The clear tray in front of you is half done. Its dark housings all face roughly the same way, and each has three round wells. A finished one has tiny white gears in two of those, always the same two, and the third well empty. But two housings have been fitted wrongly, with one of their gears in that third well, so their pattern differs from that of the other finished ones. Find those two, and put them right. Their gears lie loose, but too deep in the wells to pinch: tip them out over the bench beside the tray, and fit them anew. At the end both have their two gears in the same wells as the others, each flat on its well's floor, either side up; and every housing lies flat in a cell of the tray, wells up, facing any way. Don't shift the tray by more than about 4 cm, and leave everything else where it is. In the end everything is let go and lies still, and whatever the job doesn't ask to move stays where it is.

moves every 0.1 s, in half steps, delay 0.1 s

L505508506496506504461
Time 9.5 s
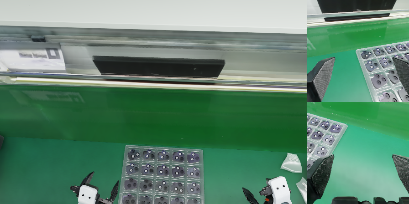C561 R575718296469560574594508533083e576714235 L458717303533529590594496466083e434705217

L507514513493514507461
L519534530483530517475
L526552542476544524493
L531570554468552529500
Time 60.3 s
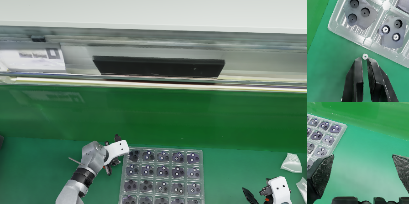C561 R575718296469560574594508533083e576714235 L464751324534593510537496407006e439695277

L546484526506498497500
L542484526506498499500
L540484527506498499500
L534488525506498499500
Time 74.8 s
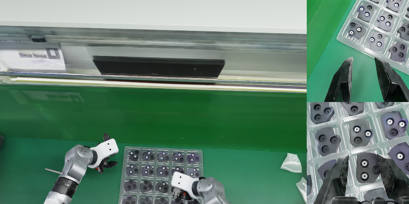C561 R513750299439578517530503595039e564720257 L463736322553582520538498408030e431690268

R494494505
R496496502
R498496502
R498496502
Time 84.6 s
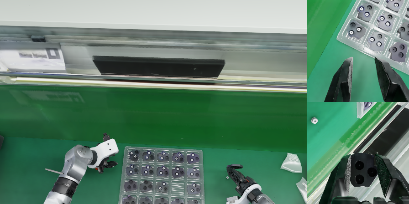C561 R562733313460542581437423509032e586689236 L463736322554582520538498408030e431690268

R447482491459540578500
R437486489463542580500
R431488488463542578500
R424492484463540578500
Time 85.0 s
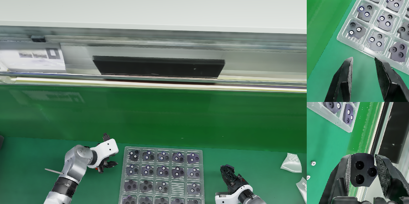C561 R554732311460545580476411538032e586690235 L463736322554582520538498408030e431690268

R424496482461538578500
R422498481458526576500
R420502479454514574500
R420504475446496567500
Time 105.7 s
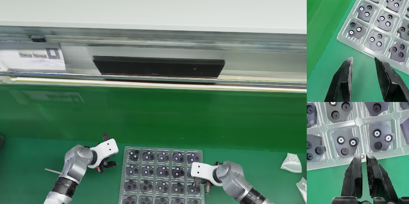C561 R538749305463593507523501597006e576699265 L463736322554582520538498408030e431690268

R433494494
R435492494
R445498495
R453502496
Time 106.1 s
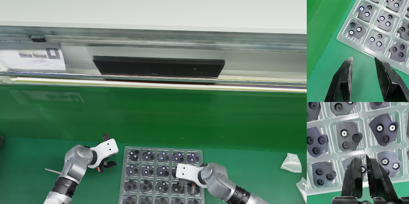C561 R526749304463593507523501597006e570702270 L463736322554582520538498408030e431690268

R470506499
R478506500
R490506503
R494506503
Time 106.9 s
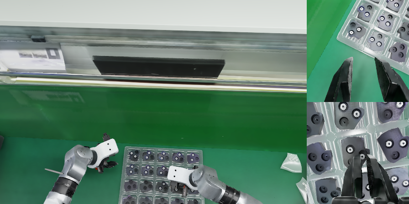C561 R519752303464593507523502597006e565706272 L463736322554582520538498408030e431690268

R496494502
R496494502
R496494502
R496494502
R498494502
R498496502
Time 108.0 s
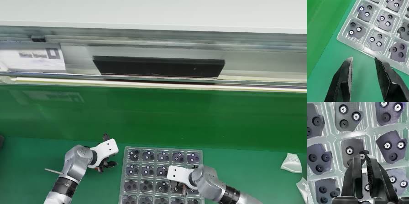C561 R519751303463593507523501597008e565705273 L463736322554582520538498408030e431690268

hold
hold
hold
hold
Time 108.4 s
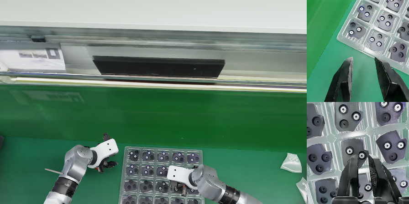C561 R519751303463593507523501597013e565705273 L463736322554582520538498408030e431690268

hold
R500488500
R500476500
R510464497503504506517
R520460494503508514517
R544454494509518529511
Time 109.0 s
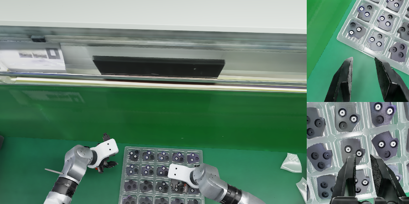C561 R519748304463593509523499597019e566704273 L463736322554582520538498408030e431690268

R560452493514524543500
R574460498521528552500
R575464506529528556500
R575456514526520546500
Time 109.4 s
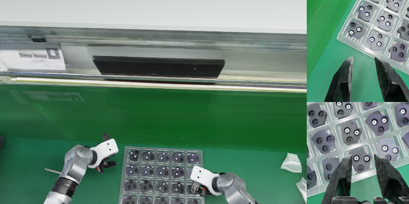C561 R530743301448583519538502593029e577706257 L463736322554582520538498408030e431690268

R576444518523514532500
R557450513516506517500
R540470503507504509500
R520484500
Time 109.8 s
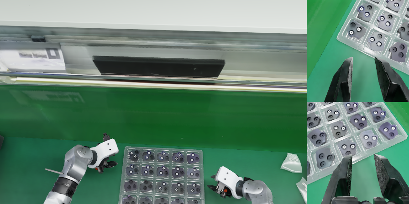C561 R543737302435568535547501588029e581705242 L463736322554582520538498408030e431690268

R510494497
R503500494
R501502494
R501504494
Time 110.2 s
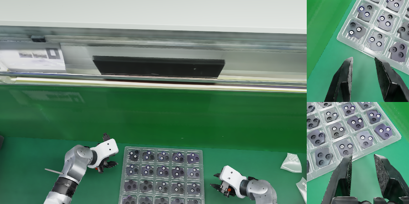C561 R546735303434566536548499588029e582704242 L463736322554582520538498408030e431690268

R501502494
R500502496
hold
hold
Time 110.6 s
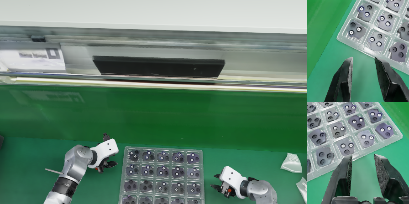C561 R546735302434566536548500588029e582704241 L463736322554582520538498408030e431690268

hold
hold
hold
hold
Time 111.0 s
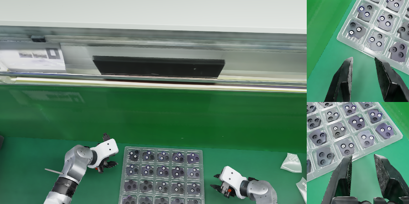C561 R546735302434566536548501588029e582704241 L463736322554582520538498408030e431690268

hold
hold
hold
hold
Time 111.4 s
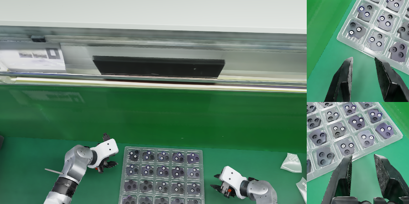C561 R546735302434566536548501588029e582704241 L463736322554582520538498408030e431690268

hold
hold
hold
hold
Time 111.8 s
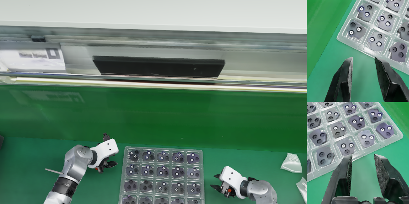C561 R546735302434566536548501588029e582704241 L463736322554582520538498408030e431690268

done
